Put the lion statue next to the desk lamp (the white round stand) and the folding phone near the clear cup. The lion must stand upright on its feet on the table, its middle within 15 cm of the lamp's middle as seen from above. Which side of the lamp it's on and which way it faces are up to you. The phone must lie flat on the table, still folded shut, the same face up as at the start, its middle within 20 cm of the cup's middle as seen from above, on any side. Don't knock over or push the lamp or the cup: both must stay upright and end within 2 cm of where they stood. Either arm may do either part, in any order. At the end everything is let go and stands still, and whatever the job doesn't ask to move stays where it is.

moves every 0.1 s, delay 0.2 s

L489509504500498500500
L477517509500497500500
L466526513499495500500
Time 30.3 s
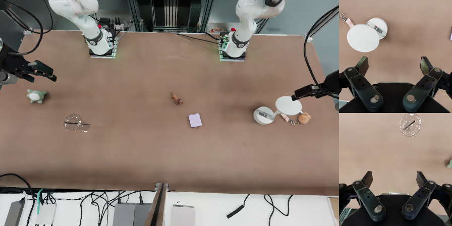C572 R373628329504600506400504497085e363565444 L628630311503600507401504489085e624570424

L469522513499495500500
L467521517498495500500
L468520520498494500500
L465522522497493501500
L471517520497494501500
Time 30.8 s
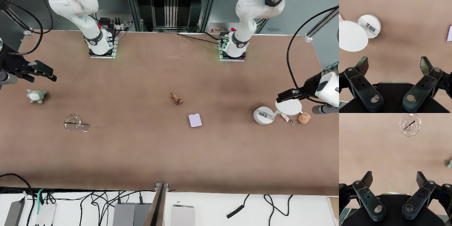C572 R373628329504600506400504497085e363565444 L618639312503600508401504486085e623570426

L469518521498494501500
L468520522498494501500
L463523522498493501500
L469518519498494502500
L468519519498494502500
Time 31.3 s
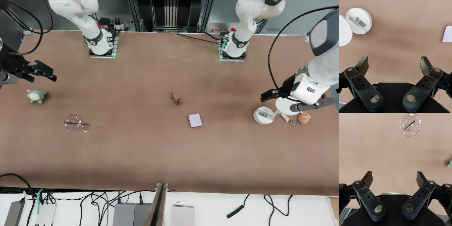C572 R373628329504600506400504497085e363565444 L607647317504600507402505480085e621568430

L467519519497494502500
L464522521497493502500
L470517519497494502500
L469518520498494502488
L468518520498493502488
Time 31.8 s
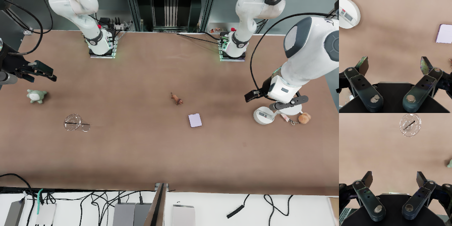C572 R373628329504600506400504497085e363565444 L596656322503600506403505475085e619567433

L464521521498492502488
L470517518498494502500
L468518519498494502500
L467519519498493502500
L464522520498493502500
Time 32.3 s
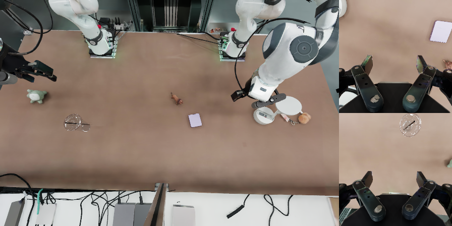C572 R373628329504600506400504497085e363565444 L585665326503600506405505469073e617567434

L470517517498494502500
L469518517498494502500
L467520516498493502500
L463524517498492502500
L469520514499494502500
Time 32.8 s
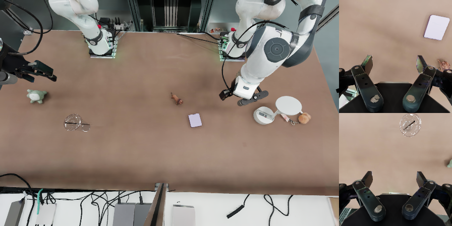C572 R373628329504600506400504497085e363565444 L574672332503600504407504464073e615567434

L468522514499494502500
L467524513499494502500
L463527514499493502500
L469522512499494502500
L467523512499494501500
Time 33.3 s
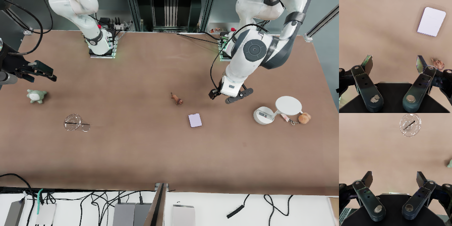C572 R373628329504600506400504497085e363565444 L563680337502600503409503458073e613568433

L467524512499493501500
L463527513499493501500
L471522511499494501500
L470523511499494500500
L470524511498494500500
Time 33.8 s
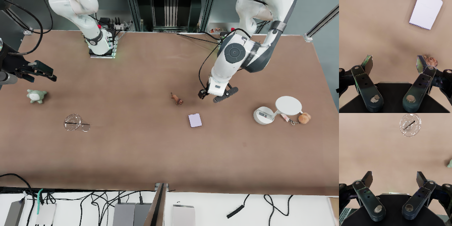C572 R373628329504600506400504497085e363565444 L550689342501600503412502452073e609570430

L466526512498494500500
L472522509498495499500
L472523509498495499500
L472523507497495499500
L471522506497495499500
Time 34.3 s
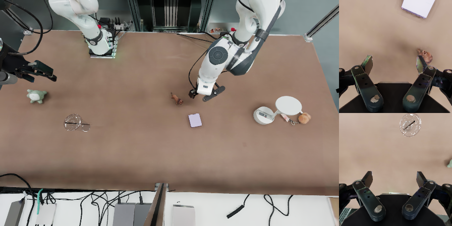C572 R373628329504600506400504497085e363565444 L539698347499600503415501447073e605572426

L472520505497496499500
L479514502498497499500
L482511500498497499500
L485508498497497499500
L486508497497497499500
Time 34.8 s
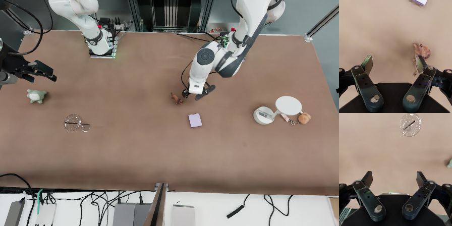C572 R373628329504600506400504497085e363565444 L531706351500600503418501443073e601575423

L486507498497497499500
L487507498498497499500
L488506498498497500500
L488506497498497500500
L489506497497497500500
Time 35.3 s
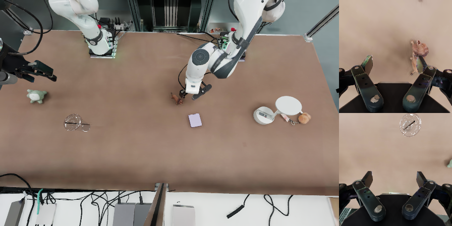C572 R373628329504600506400504497085e363565444 L527708353500600502420501440073e599577422

L491504497497498499500
L493503496
L495501495
L496500494
L497500494
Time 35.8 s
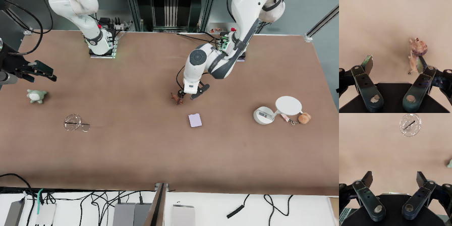C572 R373628329504600506400504497085e363565444 L525710354499600502421501439073e597578421

L497500494
L497501496
L497501497
L499501498
hold
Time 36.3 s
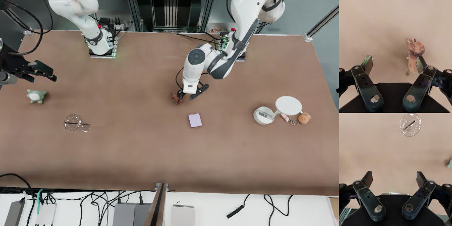C572 R373628329504600506400504497085e363565444 L524710352500600500421500438073e597578421

hold
hold
hold
hold
hold
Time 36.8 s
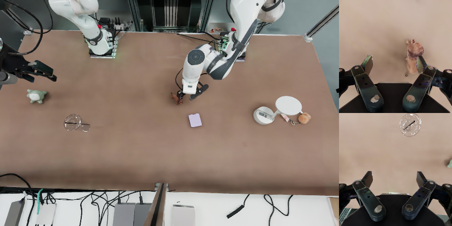C572 R373628329504600506400504497085e363565444 L524710352500600500421500438073e596579420

L487504501
L475509501
L465517501
L460525500
L465535499
L471541497
L482541495
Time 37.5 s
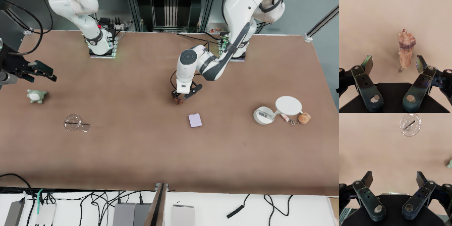C572 R373628329504600506400504497085e363565444 L515714353500600499421500439073e592582418

L490537495
L496528495
L498520496
L499512497
L499507498
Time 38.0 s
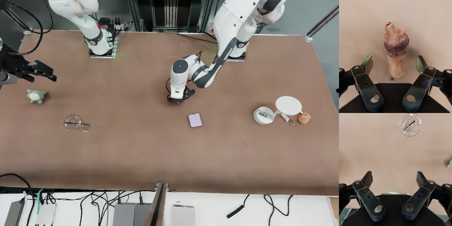C572 R373628329504600506400504497085e363565444 L509728353500600500421500439073e585591412

L499504499
L499502499
hold
hold
hold
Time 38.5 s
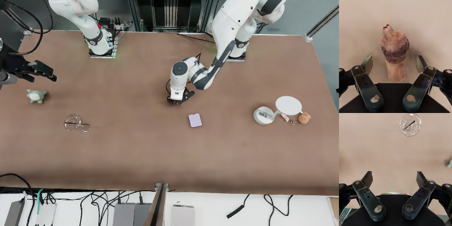C572 R373628329504600506400504497085e363565444 L509731352500600500421500438073e584593411

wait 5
L500500500500500500460
L500500500500500500460
L500500500501500500460
L500500500501500500460
L500500500501500500460
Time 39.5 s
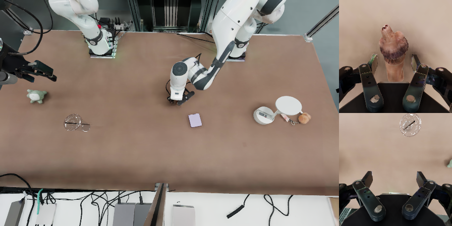C572 R373628329504600506400504497085e363565444 L509731352500600500421500438051e584593410

L501500500501500500468
L501500501501500500470
L501500501501500500470
L501500501501500500470
hold
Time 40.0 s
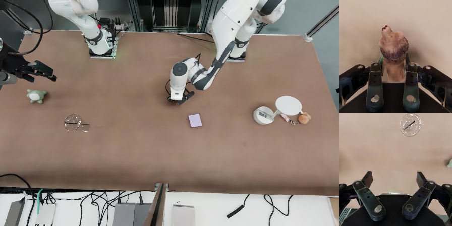C572 R373628329504600506400504497085e363565444 L509731352500600500421500438031e584593410

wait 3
L501492501
L501485501
L500468501
L499453503
L499456505
L500465507
L501479509
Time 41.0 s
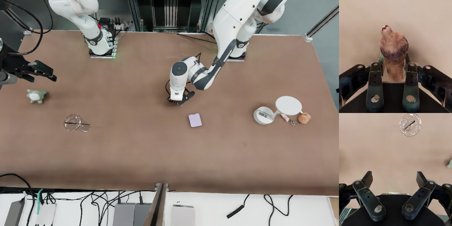C572 R373628329504600506400504497085e363565444 L509726350501600500422501438031e585592411

L502490510
L502495511
L503495509
L503494506
L503494503
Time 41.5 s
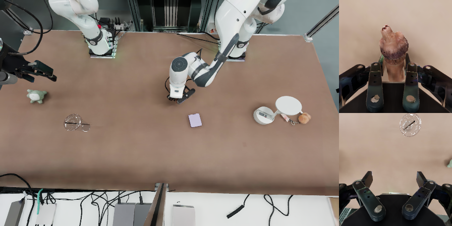C572 R373628329504600506400504497085e363565444 L508720351501600500422501437031e587589413

L502495501
L501497500
hold
L498502499
L498503499
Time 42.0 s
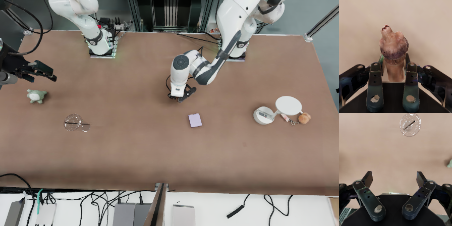C572 R373628329504600506400504497085e363565444 L509718352501600501421501438031e588587414

L498502499
L497502499
L497502498
L497502498
L498502498
L498502498
L512502495499505501490
L527501491499511501490
L541501489500515500490
L551498489500517500490
L554494491500517500490
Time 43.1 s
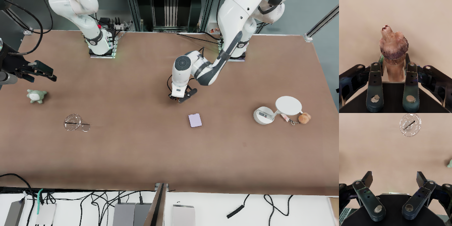C572 R373628329504600506400504497085e363565444 L512719351500600500418500443031e589586414

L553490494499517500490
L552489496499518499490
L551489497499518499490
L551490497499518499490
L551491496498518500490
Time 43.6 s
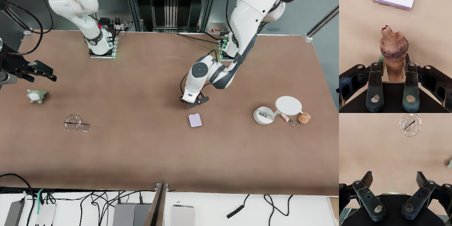C572 R373628329504600506400504497085e363565444 L530720345500600501407500463031e597583413

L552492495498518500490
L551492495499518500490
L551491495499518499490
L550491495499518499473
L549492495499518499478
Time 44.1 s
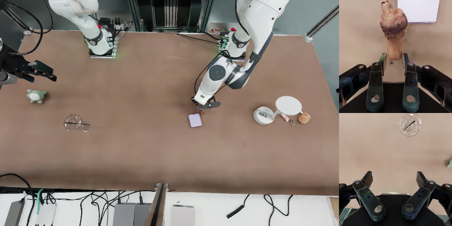C572 R373628329504600506400504497085e363565444 L548719341500600501401500485026e605579414

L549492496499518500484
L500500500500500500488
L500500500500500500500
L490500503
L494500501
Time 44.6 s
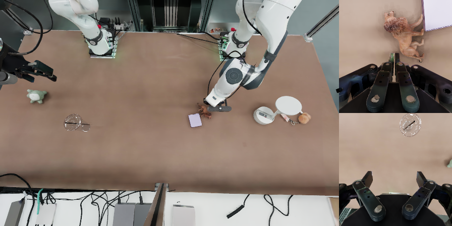C572 R373628329504600506400504497085e363565444 L563718337500600501400500502001e611577415

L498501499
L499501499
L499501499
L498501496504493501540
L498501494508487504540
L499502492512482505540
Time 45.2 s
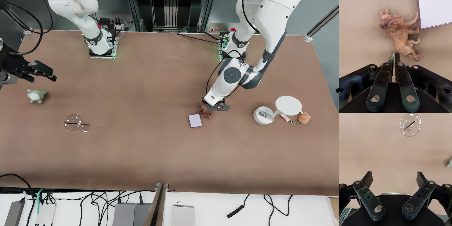C572 R373628329504600506400504497085e363565444 L561718338499600501400499502001e611577415

L502502489514480506540
L503503488515479506540
L502503488515478506540
L500503489515478507528
L498502490516478507516
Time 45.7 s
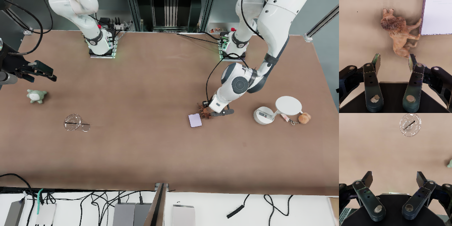C572 R373628329504600506400504497085e363565444 L561718336490599513402493480055e612580410

L498501491516479507500
L498501491516479507500
L497500490516479507500
L497500490516478508500
L497499490516478508500
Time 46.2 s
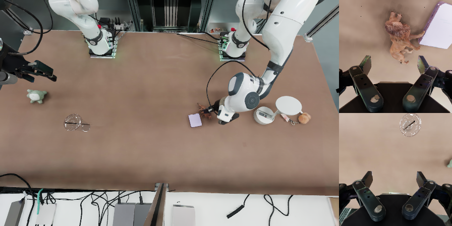C572 R373628329504600506400504497085e363565444 L561719332477594525412491453077e615585404

L498499490516478508500
L498499491516479508500
L497498491516479508500
L497498491516479508500
L497498490516479508500
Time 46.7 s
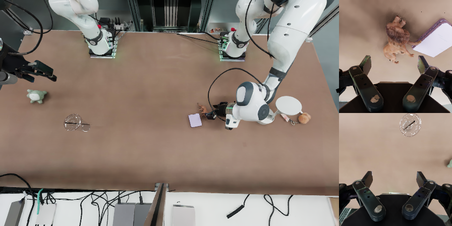C572 R373628329504600506400504497085e363565444 L561720329460586532429493430077e619590398

L497497493512485506500
L498497496508491504500
L497496498505496503500
L496494500504498502500
L496494501503499502500
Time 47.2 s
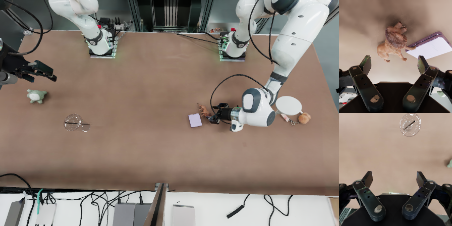C572 R373628329504600506400504497085e363565444 L561721326448579534444499417077e623594395

L497494501503499502500
L499496501
hold
hold
hold
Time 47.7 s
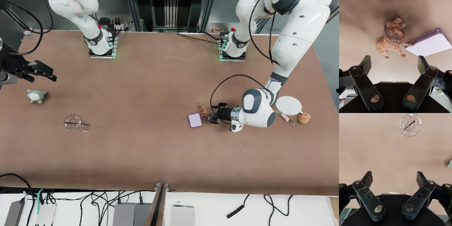C572 R373628329504600506400504497085e363565444 L560719326447577535445500416077e623594394

hold
hold
hold
hold
hold
